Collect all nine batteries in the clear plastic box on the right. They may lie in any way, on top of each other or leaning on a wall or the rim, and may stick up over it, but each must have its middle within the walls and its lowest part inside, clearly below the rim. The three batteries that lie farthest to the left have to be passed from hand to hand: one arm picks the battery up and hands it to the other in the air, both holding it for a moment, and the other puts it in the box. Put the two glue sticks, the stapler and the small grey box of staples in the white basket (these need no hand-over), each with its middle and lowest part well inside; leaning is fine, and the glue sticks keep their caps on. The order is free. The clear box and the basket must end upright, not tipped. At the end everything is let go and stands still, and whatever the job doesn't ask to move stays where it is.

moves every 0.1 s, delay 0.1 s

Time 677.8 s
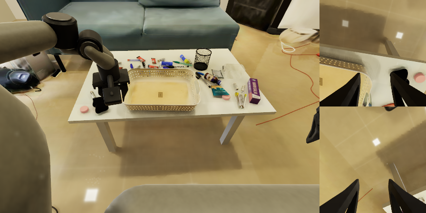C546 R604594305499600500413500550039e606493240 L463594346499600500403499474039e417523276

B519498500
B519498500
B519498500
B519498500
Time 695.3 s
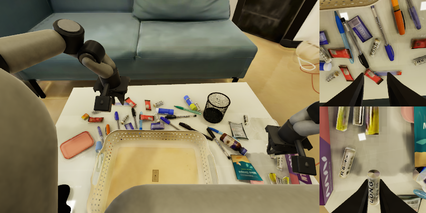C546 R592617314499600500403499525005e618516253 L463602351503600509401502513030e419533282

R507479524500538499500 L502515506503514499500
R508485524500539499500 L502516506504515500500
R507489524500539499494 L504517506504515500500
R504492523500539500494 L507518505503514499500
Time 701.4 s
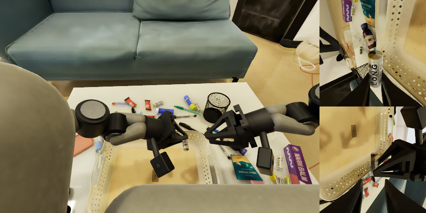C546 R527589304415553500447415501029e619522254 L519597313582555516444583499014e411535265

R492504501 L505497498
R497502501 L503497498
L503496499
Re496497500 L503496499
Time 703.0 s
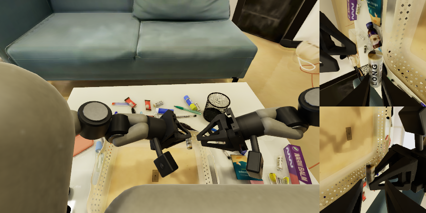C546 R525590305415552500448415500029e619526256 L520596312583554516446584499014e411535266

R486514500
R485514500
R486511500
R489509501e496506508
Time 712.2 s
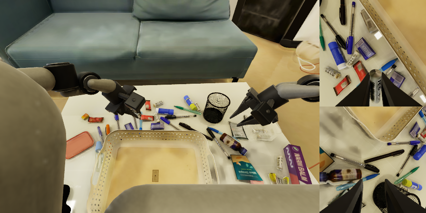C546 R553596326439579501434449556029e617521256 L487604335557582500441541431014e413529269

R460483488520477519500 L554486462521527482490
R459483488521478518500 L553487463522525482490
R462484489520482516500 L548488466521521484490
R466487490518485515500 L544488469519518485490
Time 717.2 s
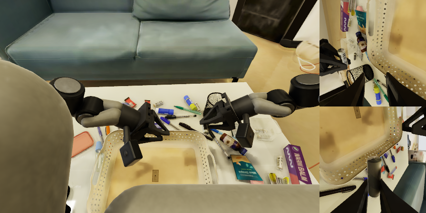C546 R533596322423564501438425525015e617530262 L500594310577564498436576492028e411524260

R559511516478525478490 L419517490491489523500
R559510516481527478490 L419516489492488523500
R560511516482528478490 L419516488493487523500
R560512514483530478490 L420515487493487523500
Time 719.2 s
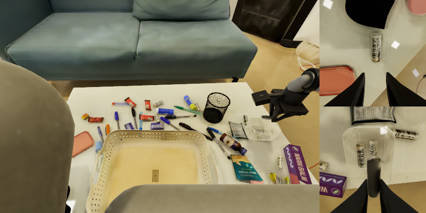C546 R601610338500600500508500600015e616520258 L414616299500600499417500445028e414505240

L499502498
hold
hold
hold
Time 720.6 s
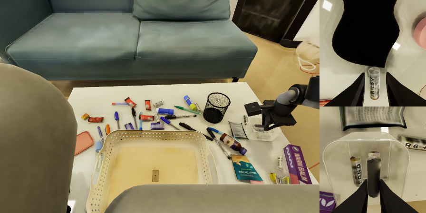C546 R601623338501600500509500600015e616527263 L417629291500600499416500446028e413509242

R500506500501500501508 L501504500500500500479
R500503500501500501506 L501501501500501500490
R500502499 L501501500500501500494
R500502499 L501501500500500500494
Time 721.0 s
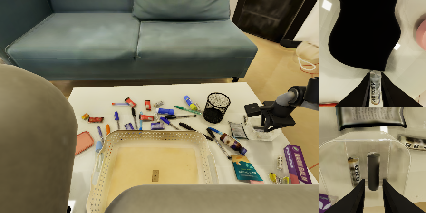C546 R601624338501600500509500600023e616528263 L417629291500600500416500446014e413509243

R500502500 L501501500500500500494
R499502500
hold
hold
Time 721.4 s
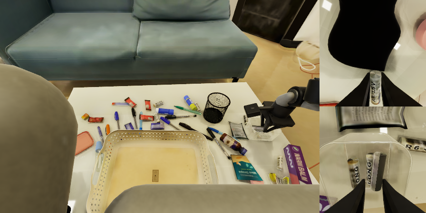C546 R601625338500600501509499600023e616528263 L417630292500600500416500446014e413509243

hold
hold
hold
hold
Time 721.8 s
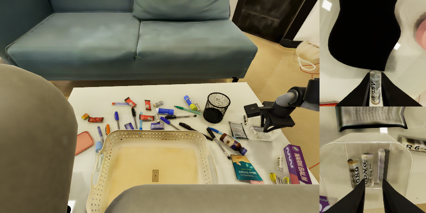C546 R601625338500600501509499600023e616528263 L417630292500600500416500446014e413509243

hold
R500493500 L501493500
R500486500 L501486500
R496472498500497501500 L505470501500501499490
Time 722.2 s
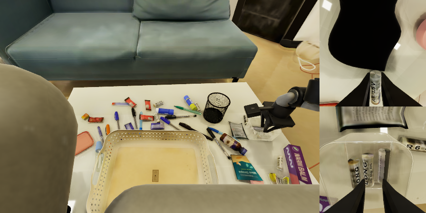C546 R601624338500600500509500600023e616526262 L418628292501600500416501446014e414508241

R490460497500493503500 L509457502500502498490
R474461494501482510507 L530458509501505492490
R462469490503473516507 L550465514502508486490
R455476485505469519505 L565473514501511482490
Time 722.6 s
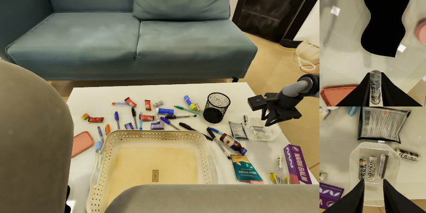C546 R592612337489599501491498600026e616520258 L426616293509600499414507450014e416504237

R456480485507469519500 L568476516502511481490
R455481487510470519500 L570476518504511480490
R454482486511470519500 L572477515505511480490
R455482486514471518500 L572479515505511481490
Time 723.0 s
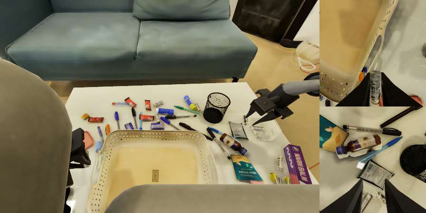C546 R570602330457590500447474581029e617518255 L456607299537593499413534464014e414507242

R455482488516472518500 L572480515506511480490
R454482487518473519500 L572482517507511480490
R450482486520474520500 L572485516507510480490
R452483486521476519500 L572488514507509480490
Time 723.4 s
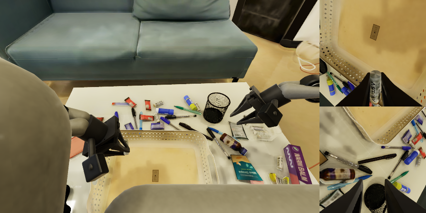C546 R555595326437577502434445551029e617521257 L480601304558582499420556477014e412514249

R453483487521478518500 L571489513507509480490
R458485488520482516500 L564490511507508482490e505529536
R461488488518484514500 L557490510507506484490e508526534
R467498492512490509500 L542492511507505489490
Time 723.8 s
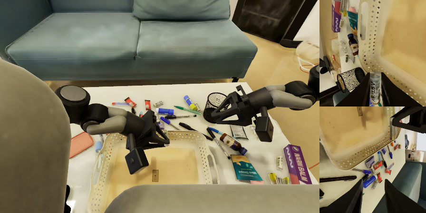C546 R535588320418557500443418508029e618527260 L510598308578562498438578491014e412528264

R469505497508495505500 L535491512507504490490
R477507499504498503500 L523496507504502493490
R484506500 L516496505502501495490
R492504501 L507497505
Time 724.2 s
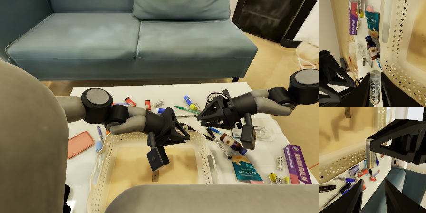C546 R526589320415552501448415500029e618532263 L521596310584554498446584498014e414535271

R497502500 L502498505
L499498504
L498498504
L499498503
L499498503
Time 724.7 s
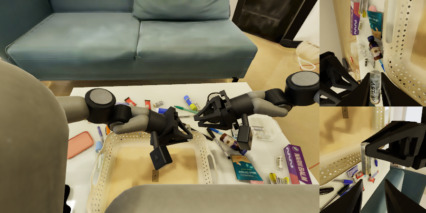C546 R526589320415552501448415500029e618533264 L521596311585553498447585499014e414536272

L499499502
L499499502
hold
hold
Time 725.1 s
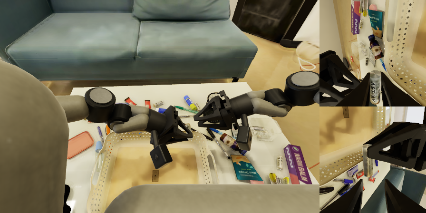C546 R526590320415553501447415500029e618534264 L521596311585553498447585499014e414536272

hold
R496507499
R492514498
R486515497
R484513497
R486508499
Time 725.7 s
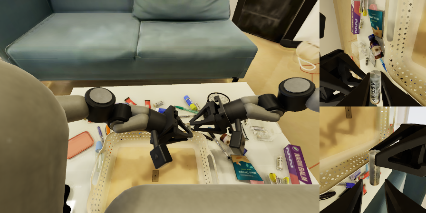C546 R522595320415553501447415500029e617538265 L521596311585553499447585499014e414536272

R488507499
R492504500499500500478
R496502500499500500478
R499500500500500500489
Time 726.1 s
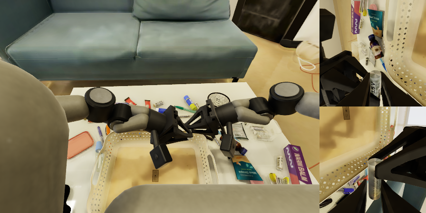C546 R518597319415553501447415500015e616541267 L521596312585553499447585499014e414536272

R499500500500500500493
R500500501500500500493
R500500501500500500493
hold
L500500500500500500515
L500500499500500500515
L500500499500500500513
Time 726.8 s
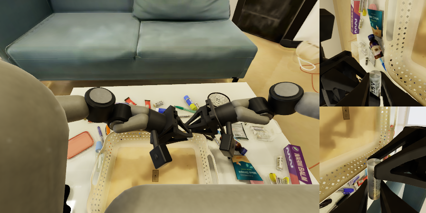C546 R518597319415553501447415500015e616541267 L521596312585553499447585499026e414536272

hold
hold
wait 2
R507496500 L495496500
R513493500 L489493500
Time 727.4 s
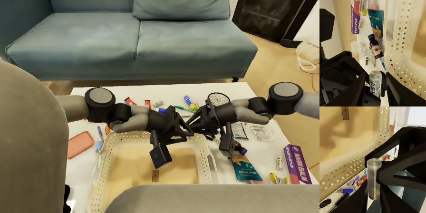C546 R518597319415553501447415500015e617540266 L521596312585553499447585499027e414535272

R528492501494504497490 L481493509494497504511
R538492506489508493490 L478493517488494508511
R551502511482515484490 L479504533482488516506
R554509512477520480490 L484511539477484519500
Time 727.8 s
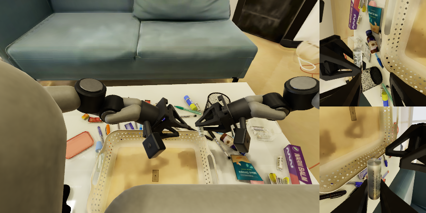C546 R532596321421562501440423520015e617532262 L513594318579561498440577479037e415531272

R556511512477523479490 L491512542476481519500
R557510515479525479490 L492511543477480519500
R558510514480527479490 L491512543478479520500
R557510513482529479490 L492511543480477521500
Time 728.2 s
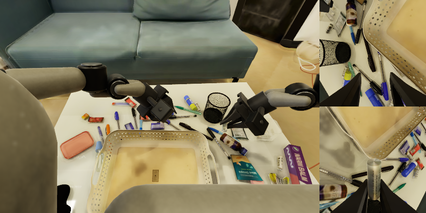C546 R554601325443582500436456563015e617522257 L508600336560580495435544438037e420530280

R556510512484530479490 L494510541481476520500
R556510511486531479490 L494509541483476520500
R554509511489531480490 L494510539485476520500
R552509510491531481490 L496509537486476519500
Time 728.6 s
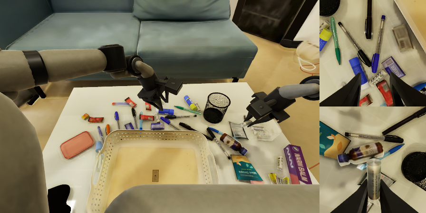C546 R578606330471596501463488592015e617517254 L503606354536593492457508410037e430531291

R544507509493527483490 L499507533489478517500
R538507508495524485490 L500506529492481515500
R528506507498519489490 L504513518495488510500
R523505506499515491490 L505519510497492507500
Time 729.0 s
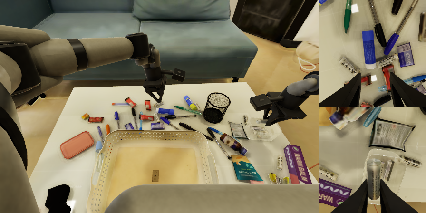C546 R594609333492600500497500600015e616517255 L501610366519598489483492402037e442533300

R518503505500511493490 L504519501497496503500
R514501505500508494490 L504516497
R507500503500504497490 L501510497
R503500501 L500505498
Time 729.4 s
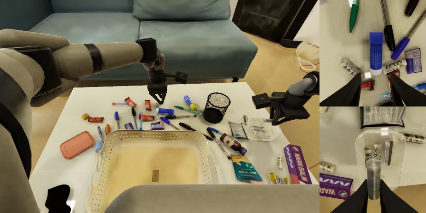C546 R600610334499600500509500600015e616518256 L502615366517598487488489401037e446536303

L500502499
L500502499
L500502499
L500502499
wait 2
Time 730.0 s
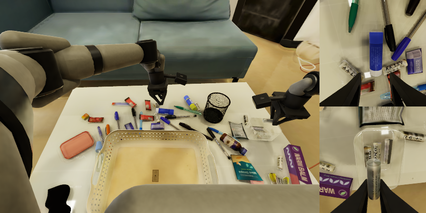C546 R600610334500600500509500600015e616519256 L502616366516598487488489401037e447537303

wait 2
R500505500500500499507 L501506498503501500500
R500511500 L503512496506501500500
R500520500 L505522493507500499500
R500527500 L502526495507499499500
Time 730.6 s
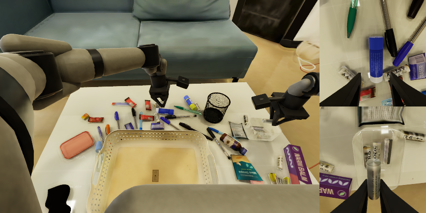C546 R600613335501600501509499600015e616520257 L505620365517598493485495401037e446539303

R499527498 L499524497504499500500
R498522499 L500518498
R499514501 L501511501
R500510501 L501509502
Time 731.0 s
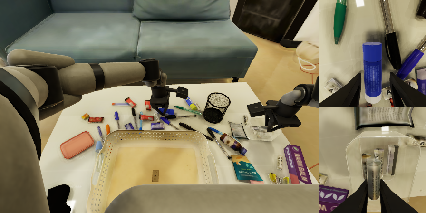C546 R600621335500600500509500600015e617524259 L504628364517598496486498401037e445543302

R500507501501501500514 L502505501501499500495
R500505501501501500507 L501502501501499500495
R500503500 L500499502501500500493
R500502500 L500499501501500500493
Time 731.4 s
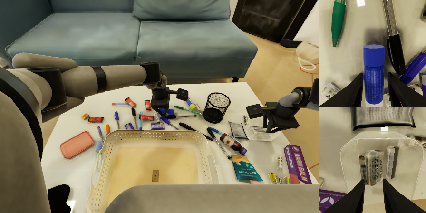C546 R600622335500600500509500600023e617525260 L505630364517598496486498401031e446544302

L500499501501500500493
L499499501500499500493
L499499501500499500493
L500499501500500500493
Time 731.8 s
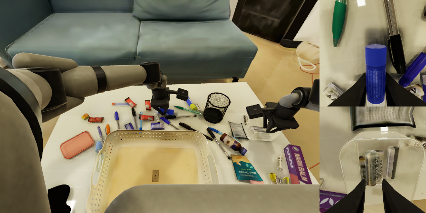C546 R600623335500600501510499600022e617525260 L505630364517598496486499401023e446544302

L500499501500500500495
L500499500500500500495
R499493500 L499491500500500500490
R499487500 L497484501
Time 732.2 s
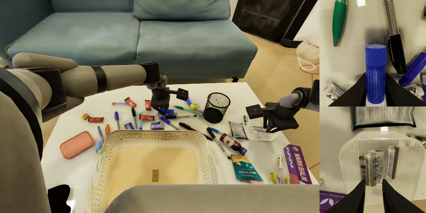C546 R600623335501600501510499600022e617524259 L505630364517599497487499401022e445543302

R499473495500494499500 L492467496500503500490
R500461489500489498500 L485457489500504500490
R500460478502476496504 L473459470501513501490
R500467468502467494500 L465468450500521502490
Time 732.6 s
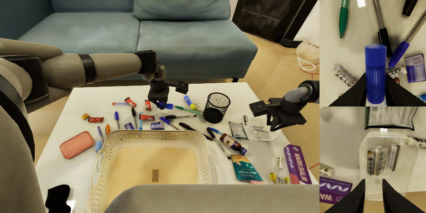C546 R599611331502600503492497600023e616517253 L501615360517598498477502403022e437534296

R501479460500464492500 L458479437498524502490
R502484461500464491500 L456480440499524501490
R500494462499464492500 L457483441500525501490
R499501465499465492500 L457487440500525501490
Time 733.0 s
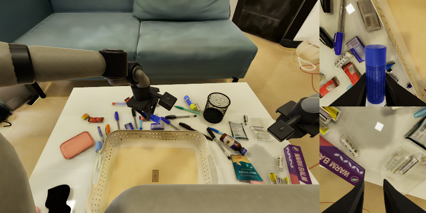C546 R598606316511599506442502582025e613507241 L487608334515598490444500417022e423521279

R500509468499470493500 L462493444500522501490
R498512471498474494500 L465496451500520500490
R500519479498482495500 L478506465500514500490
R501523487498488497500 L487516476500508500490
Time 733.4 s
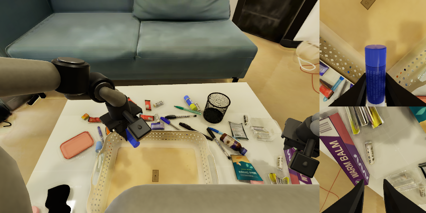C546 R598610305518598510417509555025e612505236 L473607315510599486423499436022e417514264

R502520494499494499500 L498517487500504499490
R501515499 L503515491
R501507500 L503508497
R500502500 L501504498
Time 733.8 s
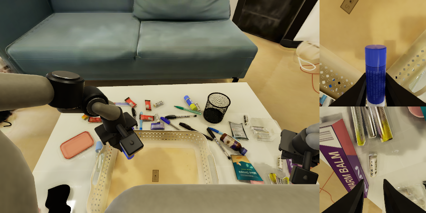C546 R598616304518598510414510551025e613506238 L472613311510598486421499439022e416514262

hold
hold
R501506500 L501507499
R502512501 L502514498
R504521501 L504524495
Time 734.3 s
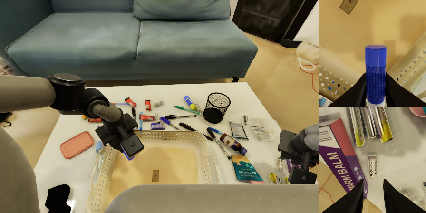C546 R598618304518598511414510551025e613508240 L473615311511598486421500439022e416516263

R504526501 L503530495499501500490
R503523500 L503527494
R501518500 L503522496
R501512501 L502515498
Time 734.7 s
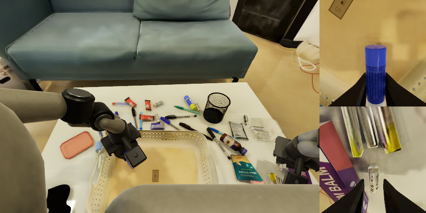C546 R600627305518598510414510551025e615512244 L474625309511598485420500440022e416520267

R502510501 L501512499
R501506501499500500482 L500507499500500500515
R501503501499500500482 L499504500500500500515
R500501500500500500491 L499502500500500500512
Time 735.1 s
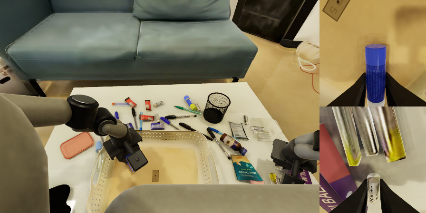C546 R600630305518598510414510551014e616514246 L475627309511598485420500440034e416522268

R501500499500500500494
R501500499499500500494
R501500499499500500494
hold
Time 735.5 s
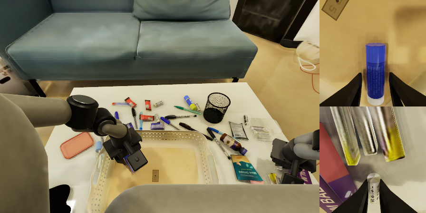C546 R600630305518598510415510551014e616515246 L474628309511598485420500440036e416522268

hold
hold
hold
R499494499 L500493501
R498488498 L499486501
